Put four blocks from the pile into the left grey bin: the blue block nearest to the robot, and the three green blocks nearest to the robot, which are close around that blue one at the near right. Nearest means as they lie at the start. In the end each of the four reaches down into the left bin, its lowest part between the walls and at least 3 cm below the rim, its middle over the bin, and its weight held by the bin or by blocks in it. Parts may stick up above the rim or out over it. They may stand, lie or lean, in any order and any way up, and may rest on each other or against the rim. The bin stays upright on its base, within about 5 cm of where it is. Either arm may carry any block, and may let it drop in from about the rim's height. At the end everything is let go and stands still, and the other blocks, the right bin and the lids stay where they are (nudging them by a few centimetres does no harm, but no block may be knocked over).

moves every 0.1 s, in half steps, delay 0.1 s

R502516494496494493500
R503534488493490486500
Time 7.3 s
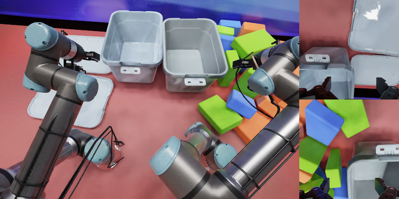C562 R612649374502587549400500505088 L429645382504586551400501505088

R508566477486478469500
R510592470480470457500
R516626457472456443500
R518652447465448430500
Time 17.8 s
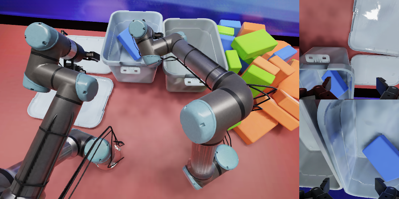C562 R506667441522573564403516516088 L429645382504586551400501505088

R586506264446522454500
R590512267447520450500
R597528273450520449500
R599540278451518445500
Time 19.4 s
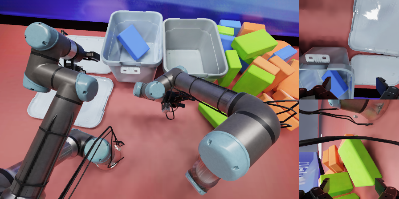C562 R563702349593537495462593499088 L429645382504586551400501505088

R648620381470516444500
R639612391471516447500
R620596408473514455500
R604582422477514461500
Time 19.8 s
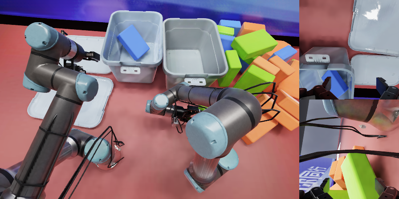C562 R581717335598513485485598488088 L429645382504586551400501505088

R578562442483510472500
R557546457487508480500
R536528473491506487500
R521516483496504493500
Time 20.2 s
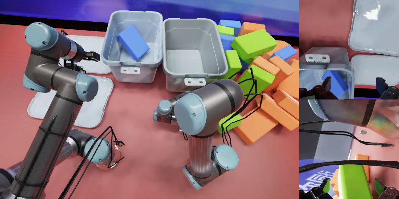C562 R591725328598499480497598481088 L429645382504586551400501505088

R513508491
R507504496
R505502497
hold
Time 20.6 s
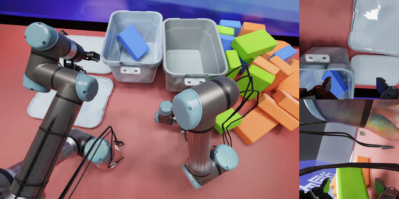C562 R593727326598496479499598479088 L429645382504586551400501505088

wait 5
R517500498496500499500
R535498499492500500500
R561498496490500499500
R583496491488500499500
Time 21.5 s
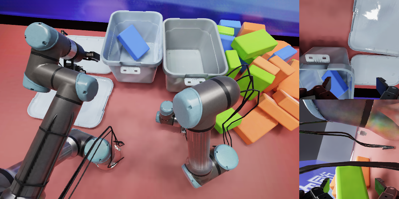C562 R595727326598496479500598478088 L429645382504586551400501505088

R590494489490500499500
R591494485494500500500
R574496487
R557496488
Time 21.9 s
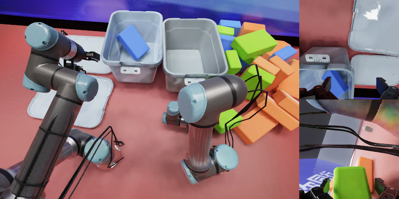C562 R605726325598494479500597474088 L429645382504586551400501505088

R538498491500500500460
R524498494500500500460
R513498497500500500460
R506498500
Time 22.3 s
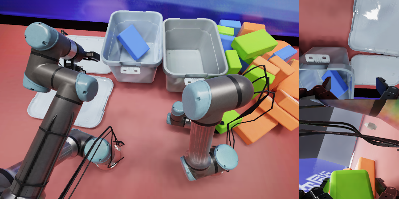C562 R611726323598494479500596474082 L429645382504586551400501505088

R504498501500500500460
R502500501500500500460
R500500500500500500460
R500500500500500500460
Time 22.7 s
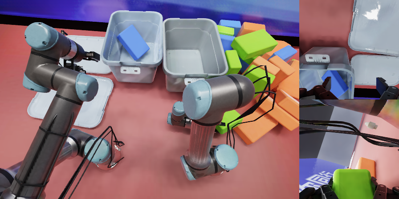C562 R611726323598494479500596474067 L429645382504586551400501505088

hold
R496486499501502502490
R494474498
R487444494502508507490
R479418492503512511490
R470382490505518520490
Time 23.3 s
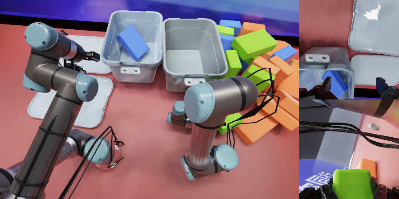C562 R611723323597496478498597474067 L429645382504586551400501505088

R462354486507522527490
R453324483509526536490
R447302482509528542490
R439290481509528550490
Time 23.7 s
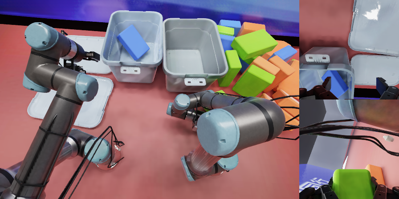C562 R607707322595506469487596477067 L429645382504586551400501505088

R432282482510526556490
R422280491508522562490
R413282499506518568490
R396292515505510574490
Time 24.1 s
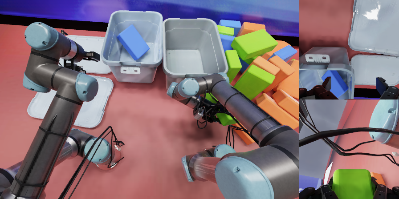C562 R599681321587528459463592484067 L429645382504586551400501505088

R384302531503504580490
R365324555497496586490
R351342576494490590490
R337366597491480595490
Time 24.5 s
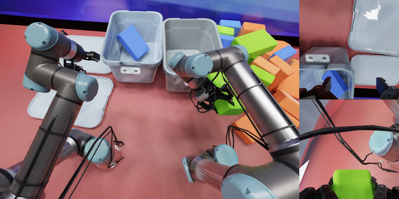C562 R585658325572554457435575486067 L429645382504586551400501505088

R329386613488474596490
R324410631486464598490
R323426643484456597490
R327446656485444593490
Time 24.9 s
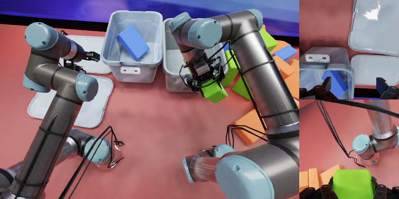C562 R565644338550577459413544476067 L429645382504586551400501505088

R333458666486436589490
R347474676488426584490
R358484681492418576490
R373496687496410567490
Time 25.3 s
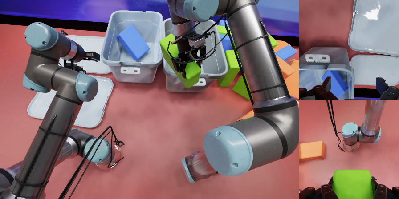C562 R545638357528589463413507452067 L429645382504586551400501505088

R386506693501404558490
R399516698506398547490
R408522701511394536490
R417530706515392527490
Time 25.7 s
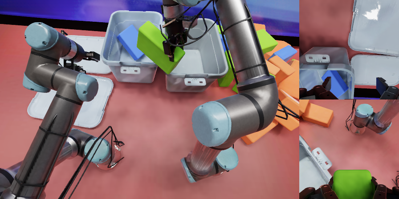C562 R531639381517594471439487422067 L429645382504586551400501505088

R423534709522392518490
R428538713526390511490
R429540717529390506490
R430544719532392498490
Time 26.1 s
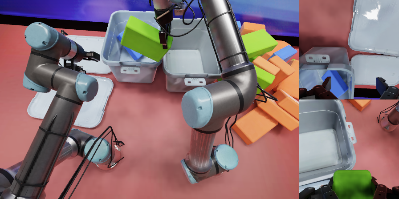C562 R522643406517598487480491402067 L429645382504586551400501505088

R432548722535392495490
R434554722536394489490
R436558723537394485490
R438562722539396479490
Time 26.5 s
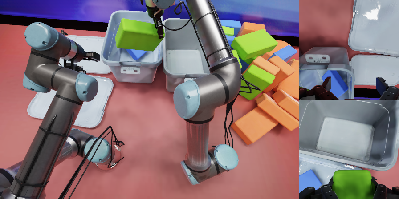C562 R514649433519598509525504403067 L429645382504586551400501505088

R440566722540396476490
R445572717539398471490
R450578714540398467490
R458582708541400463490
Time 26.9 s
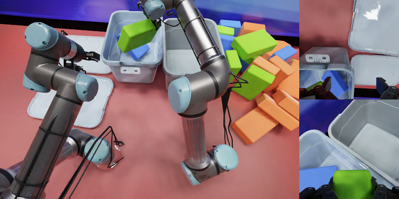C562 R507657460518592534564515425067 L429645382504586551400501505088

R464586704542402460490
R473584685540410459490
R477580668540416461490
R483570638534430466490
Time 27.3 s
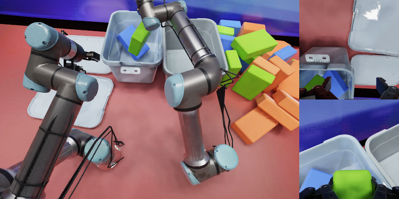C562 R502667485513582556591513460067 L429645382504586551400501505088

R486560614529440469490
R490544584523456477490
R492532560517468482490
R496522538511480489522
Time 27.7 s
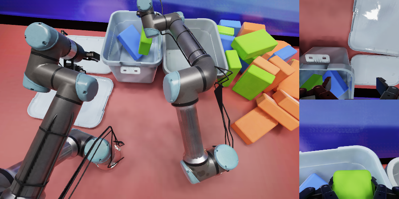C562 R500674499507573568599504486067 L429645382504586551400501505088

R496514522506488493522
R497510512503494497522
R498506506501496498522
R499504502500498500520
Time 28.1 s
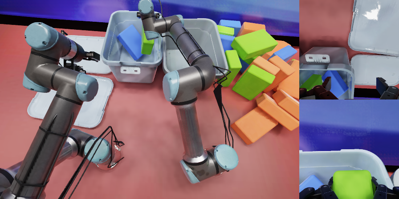C562 R500676503505570571600500493076 L429645382504586551400501505088

hold
hold
hold
hold
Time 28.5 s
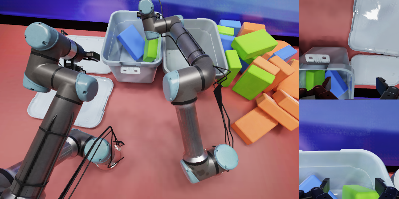C562 R500676503505570571600500493088 L429645382504586551400501505088

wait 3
R515492492497498497500
R534488482493494494500
R568480464486490490500
R595474449479486486500
R631472430471480484500
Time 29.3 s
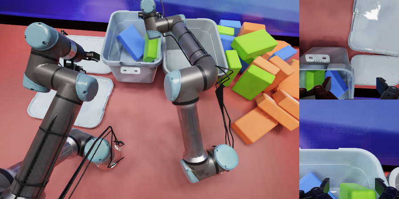C562 R504676501505572569600498495088 L429645382504586551400501505088

R660470413468474481500
R680472400464472480500
R693476391464470480500
R699480386463470482500
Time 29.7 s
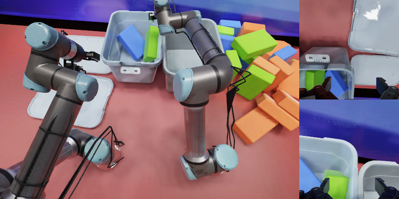C562 R522672492504580560599490506088 L429645382504586551400501505088

R700482382463470482500
R700484380465468482500
R699488378467468485500
R699490376469468485500
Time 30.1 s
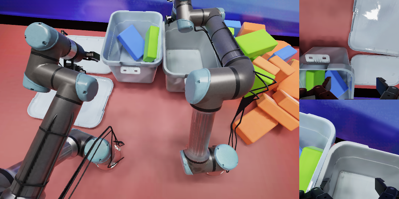C562 R546670478504588548597484520088 L429645382504586551400501505088

R698492373471470486500
R698494373473470486500
R696496373473470486500
R697498371474470489500
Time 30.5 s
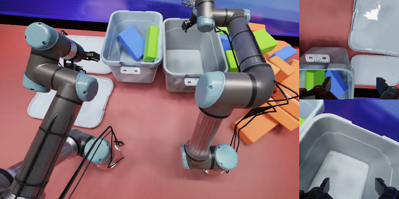C562 R570669464504593537592482535088 L429645382504586551400501505088

R695500370476470489500
R695502370476470489500
R693504368478470490500
R693508368478470490500
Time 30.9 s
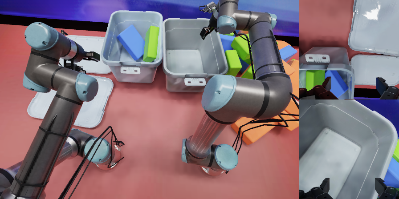C562 R594669448505596528586482548088 L429645382504586551400501505088

R693512368480470490500
R691520367479470492500
R691526369479470492500
R688538371479470494500
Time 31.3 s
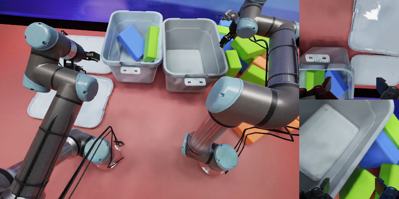C562 R618670433506598520578483560088 L429645382504586551400501505088

R688548373478472496500
R675558382480472497500
R662566392482474499500
R636564410484478500500
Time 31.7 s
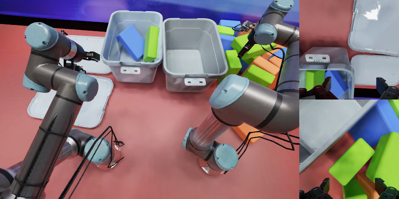C562 R641675418506599512570487570088 L429645382504586551400501505088

R615560426485482500500
R585548444489486501500
R565540460492490500500
R540526474494494500500
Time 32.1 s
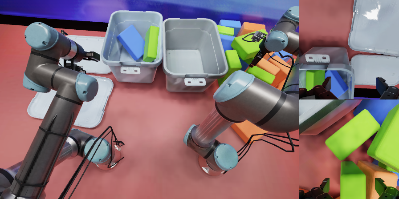C562 R655682409505600507564491577088 L429645382504586551400501505088

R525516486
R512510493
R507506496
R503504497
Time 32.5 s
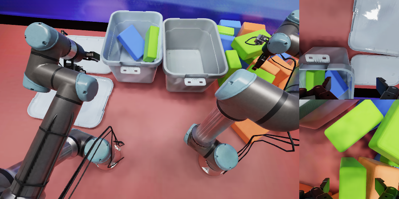C562 R659684406505600505562493578088 L429645382504586551400501505088

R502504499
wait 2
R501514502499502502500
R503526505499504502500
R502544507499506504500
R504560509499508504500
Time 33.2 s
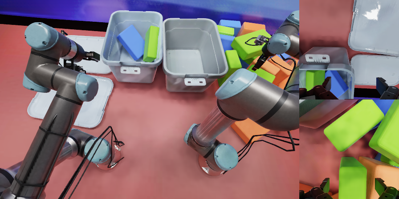C562 R659686406505600505563493578088 L429645382504586551400501505088

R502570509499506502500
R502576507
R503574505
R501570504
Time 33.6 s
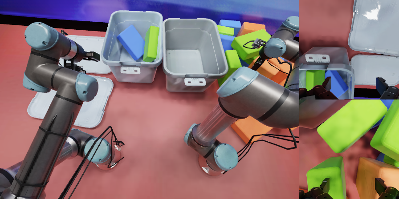C562 R660693407504600504565494576088 L429645382504586551400501505088

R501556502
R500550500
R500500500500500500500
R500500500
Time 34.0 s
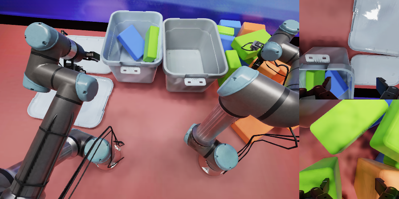C562 R660696409505600506565492576088 L429645382504586551400501505088

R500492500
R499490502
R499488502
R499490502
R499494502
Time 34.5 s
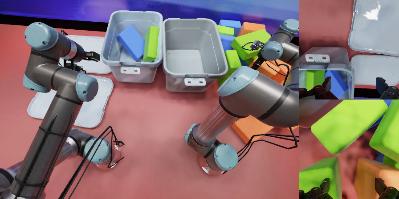C562 R660695409505600506565492576088 L429645382504586551400501505088

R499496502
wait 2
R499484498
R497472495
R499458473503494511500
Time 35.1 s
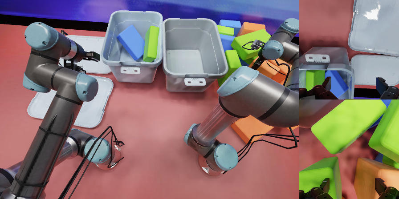C562 R660695409505600506565492576088 L429645382504586551400501505088

R502448453506486522500
R504448422509482529500
R507452398510480532500
R506462392509482529500
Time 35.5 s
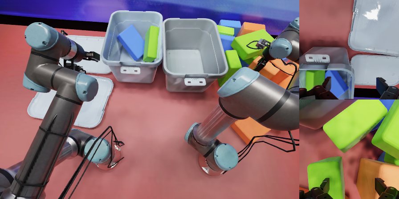C562 R661690404497600508562496579088 L429645382504586551400501505088

R506470394508484525500
R502482416507488519500
R500488438505490514500
R500492461504494509500
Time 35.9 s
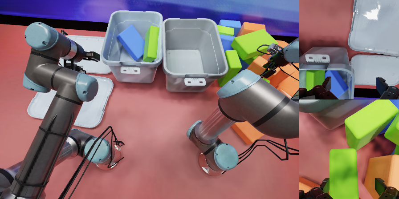C562 R661686391486598510556499583088 L429645382504586551400501505088

R500496477503496505500
R499498487
R500498494
hold
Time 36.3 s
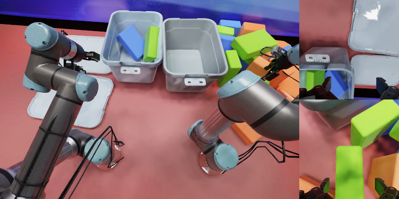C562 R662685388483598511555500584088 L429645382504586551400501505088

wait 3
R496520499
R492538500
R487566503499500502500
R484586506
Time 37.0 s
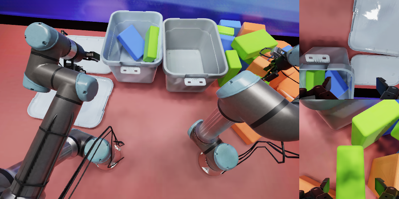C562 R661687387483598511554500584088 L429645382504586551400501505088

R481594507
R483596510
R485580508
R488564507
